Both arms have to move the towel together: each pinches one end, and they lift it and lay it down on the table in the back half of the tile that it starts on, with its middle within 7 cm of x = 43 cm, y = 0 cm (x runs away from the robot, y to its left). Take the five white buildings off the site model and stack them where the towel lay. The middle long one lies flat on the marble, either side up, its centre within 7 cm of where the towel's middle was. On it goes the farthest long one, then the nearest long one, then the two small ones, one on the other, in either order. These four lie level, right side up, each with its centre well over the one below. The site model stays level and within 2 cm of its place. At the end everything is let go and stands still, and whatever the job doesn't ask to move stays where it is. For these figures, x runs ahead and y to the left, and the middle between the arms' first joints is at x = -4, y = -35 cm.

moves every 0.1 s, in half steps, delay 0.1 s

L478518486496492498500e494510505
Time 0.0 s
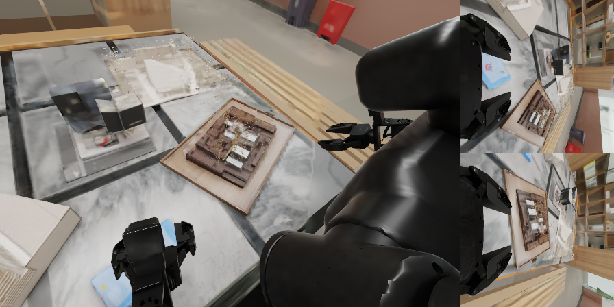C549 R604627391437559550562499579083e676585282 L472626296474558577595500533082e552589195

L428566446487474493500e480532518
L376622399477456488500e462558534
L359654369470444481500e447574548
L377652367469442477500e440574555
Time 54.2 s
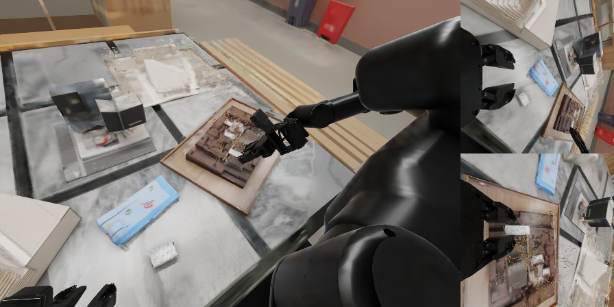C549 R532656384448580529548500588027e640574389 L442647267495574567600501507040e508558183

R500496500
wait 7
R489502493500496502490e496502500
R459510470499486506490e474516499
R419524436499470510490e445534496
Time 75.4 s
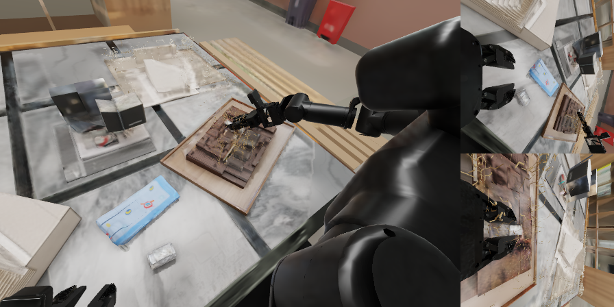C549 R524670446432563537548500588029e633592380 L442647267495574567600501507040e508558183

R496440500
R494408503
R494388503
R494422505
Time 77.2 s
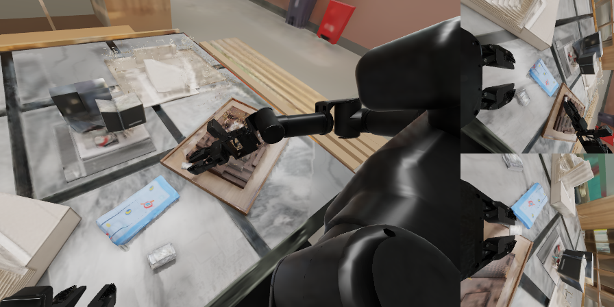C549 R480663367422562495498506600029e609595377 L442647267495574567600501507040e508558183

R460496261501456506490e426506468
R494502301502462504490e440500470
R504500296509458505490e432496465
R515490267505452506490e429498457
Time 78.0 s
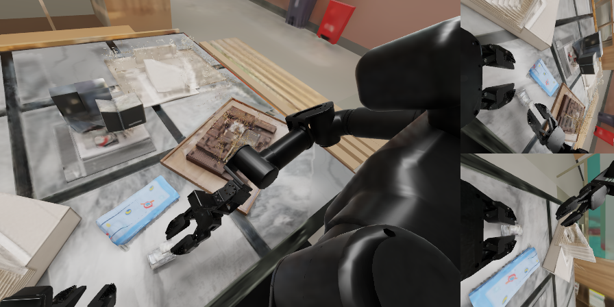C549 R477663295430559461451501587029e587595366 L442647267495574567600501507040e508558183

R498496500
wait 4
R491514495
R483530490
R487546489
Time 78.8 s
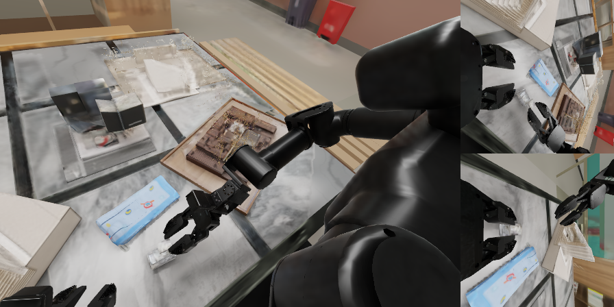C549 R475664295429558461452500587029e586595365 L442647267495574567600501507040e508558183

R493550493
R498540498
R502528498e508520481
R502516498e510518485
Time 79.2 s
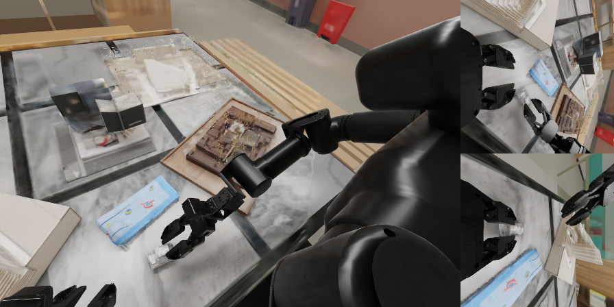C549 R473671294429559461451500587029e585598360 L442647267495574567600501507040e508558183

R502510498
R500504502500502500514
R500502500500500500514
R500502500500500500513
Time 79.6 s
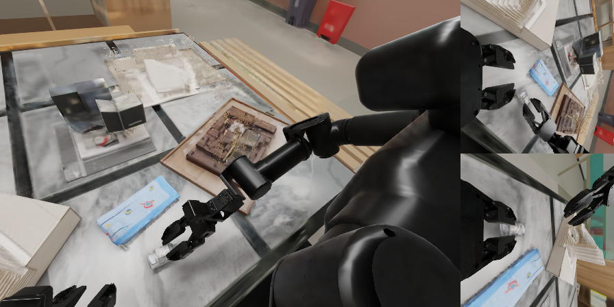C549 R473672293429559461452500588033e586600358 L442647267495574567600501507040e508558183

R500502500500500500506
hold
hold
hold
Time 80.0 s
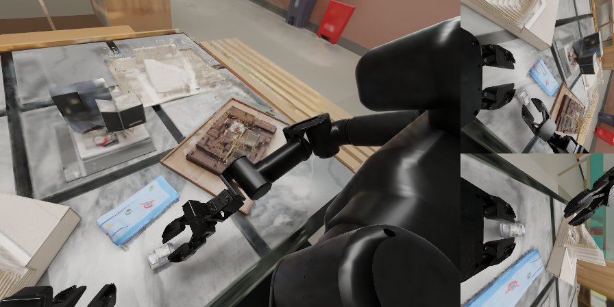C549 R473673293429559461452500587042e586600359 L442647267495574567600501507040e508558183

hold
R502488502
R504478502
R511466509
R518460514
R526430519500500500522
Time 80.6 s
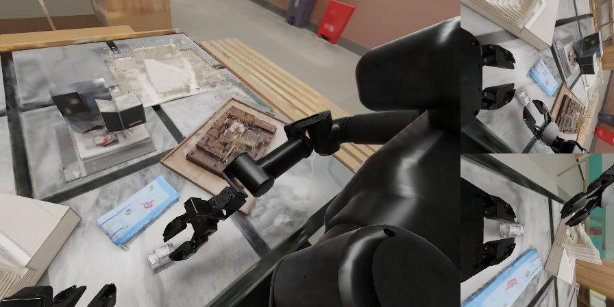C549 R475668294429559461452500588042e588599362 L442647267495574567600501507040e508558183

R534402520500500500522e532476551
R541396526500498504518e542474554
R551406527500498504508
R534448518
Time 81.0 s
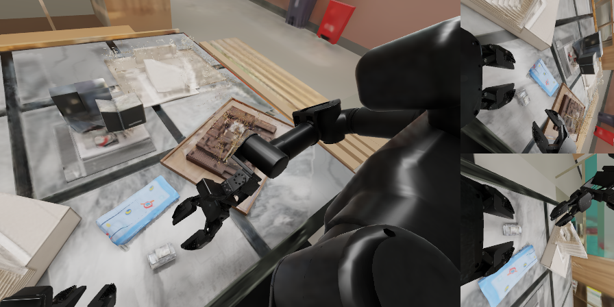C549 R483652299429559461452500588063e594595370 L442647267495574567600501507040e508558183

R510478503
R504500500
R504502502
R504502502
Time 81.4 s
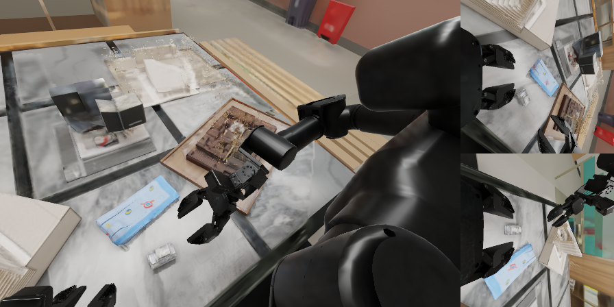C549 R485647300429558461452499588065e597593374 L442647267495574567600501507040e508558183

R502502502
hold
hold
hold
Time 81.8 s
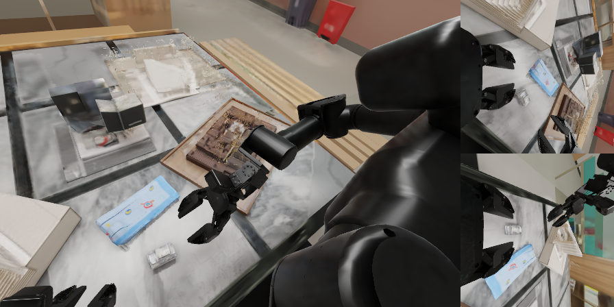C549 R485647300429558461452500588065e597592374 L442647267495574567600501507040e508558183

hold
hold
hold
hold
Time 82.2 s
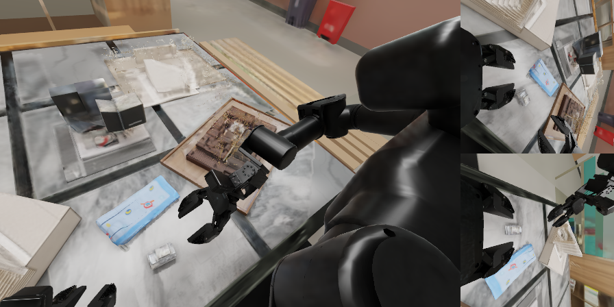C549 R485647300429558461452499587065e597592374 L442647267495574567600501507040e508558183

hold
hold
hold
hold
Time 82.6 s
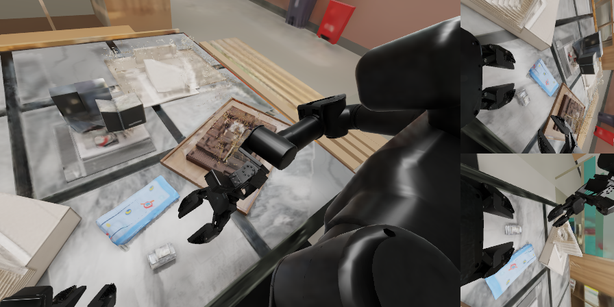C549 R485647300429558461452499588065e597592374 L442647267495574567600501507040e508558183

done
